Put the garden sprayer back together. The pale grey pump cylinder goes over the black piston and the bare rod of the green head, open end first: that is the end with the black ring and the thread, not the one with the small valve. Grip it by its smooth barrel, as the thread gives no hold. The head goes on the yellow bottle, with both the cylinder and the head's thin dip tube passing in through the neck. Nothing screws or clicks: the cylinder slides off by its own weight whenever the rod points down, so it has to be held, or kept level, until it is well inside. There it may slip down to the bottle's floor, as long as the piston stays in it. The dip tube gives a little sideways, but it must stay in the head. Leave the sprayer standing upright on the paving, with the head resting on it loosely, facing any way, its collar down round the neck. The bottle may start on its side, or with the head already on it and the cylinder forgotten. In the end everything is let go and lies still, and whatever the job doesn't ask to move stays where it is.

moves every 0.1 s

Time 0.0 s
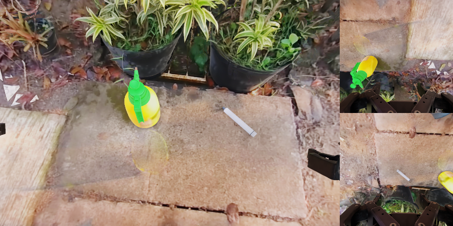C568 R585612271506588547400502508087 L402610287506586550401501511087

R500505503499499500465 L505502502500497501460
R500510506498497499465 L510505504501495502460
R500511507498497499465 L512505505501494502460
R500515508497496499490 L515507506501492502490
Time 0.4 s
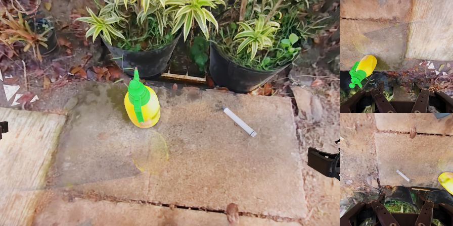C568 R585614272506588547400503506068 L404611288504586551400500508065

R500516509497495499477 L516508506501491503460
R500518510497495499491 L518509507501490503475
R500519511496494499500 L519509508501489503485
R500519511497494499500 L519509508502489503485
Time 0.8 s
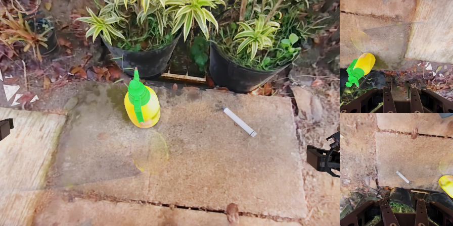C568 R585617274505589545400504503052 L407612289499586551400498501035

R499519511496494499500 L520509508502489503500
R499519511496494499500 L520510508502489504500
R499520511496494499500 L520510508501489504500
R500520512496494499500 L521510508501489504500
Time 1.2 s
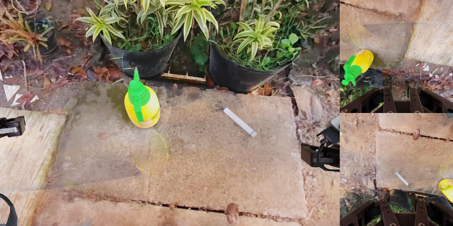C568 R585622277503591542400505497052 L413615291491585552401495490032

R500520511497495499500 L520509508501490503500
R500520511497495499500 L520508508502490503500
R500520511497495499500 L520508508502489503500
R500520511496494499500 L520508508502489503500
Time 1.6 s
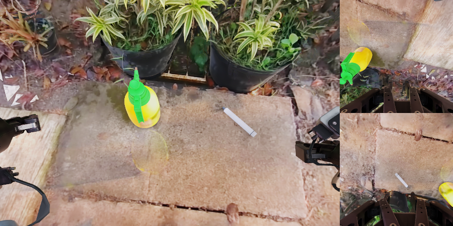C568 R585627279502592540400505493052 L417617293484584552402493482032

R499520512496494499500 L521509508502489504500
R499519511496494499500 L520508508501489503500
R499519511496494499500 L520508508501489503500
R500519511496494499500 L520508508501489503500
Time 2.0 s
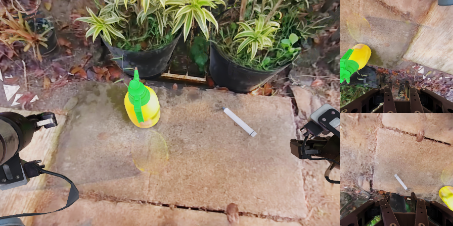C568 R585631282501593537401506488052 L422619294477583551404490473032

R500520511496494498500 L521509508502489503500
R500520512496494498500 L521509508502489504500
R500519511497495498500 L520508508502490504500
R499519511497495499500 L520508508502490504500
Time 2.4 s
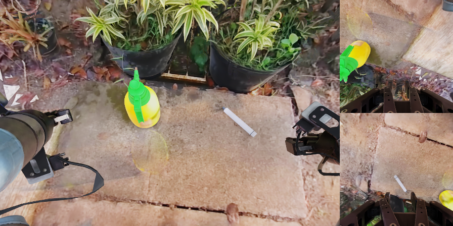C568 R585636284500594534402506483052 L427622296470582550408488464032

R499519511497494499500 L520508508502489503500
R499520511496494499500 L521509508502489503500
R500520512496494499500 L521509508501489503500
R500520511496494499500 L520508508501489503500
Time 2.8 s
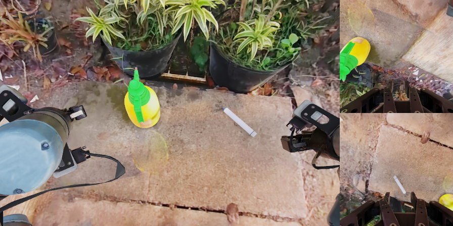C568 R585640287500595531403507478052 L432624298464580548412486455032

R500520511496494499500 L520508508501489503500
R500520511497494499500 L521508508502489503500
R499520511497494499500 L521509508502489504500
R499520512496494499500 L521509508502489504500
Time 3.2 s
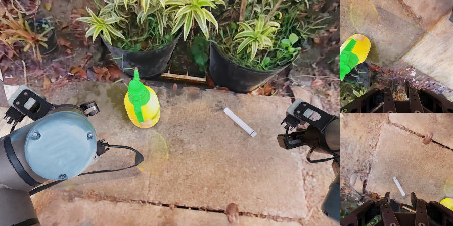C568 R585645290499596528404507473052 L437626300457578545416484447032

R499519511496495499500 L520509508502490504500
R499519511496495499500 L520509508501490503500
R500518511497495498500 L521509508501490503500
R500518512497494498500 L521509508501489503500
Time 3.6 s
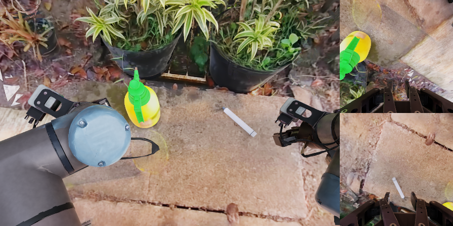C568 R585650292498597525405506469052 L442628301451577542422483440032

R500519512497494498500 L522509507501489503500
R500519511497494499500 L521508507502489503500
R500519511496494499500 L521508507502489503500
R500519512496494499500 L521509507502489503500
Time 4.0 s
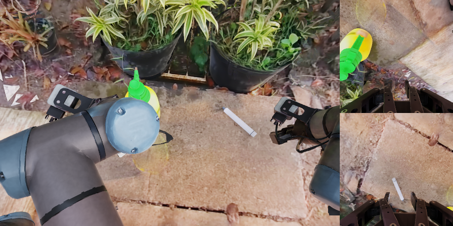C568 R585654294498597523407507465052 L446630303446575539427482434032

R500519512496494499500 L521509507501489504500
R500519512496494499500 L521509508501489504500
R500518512497494499500 L520509507501489503500
R500518512497494499500 L520509507501489503500
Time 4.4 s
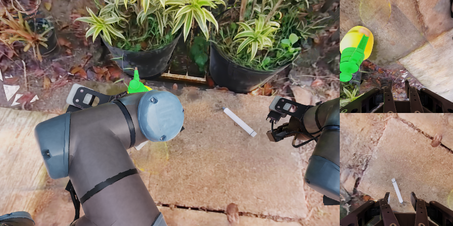C568 R585659297498598519409506460052 L451632305440573534435480427032

R500518512497494498500 L521509507502489503500
R500518512497494498500 L521509508502489503500
R500519512496494498500 L522510508502489503500
R500518512497495499500 L521509507501490503500
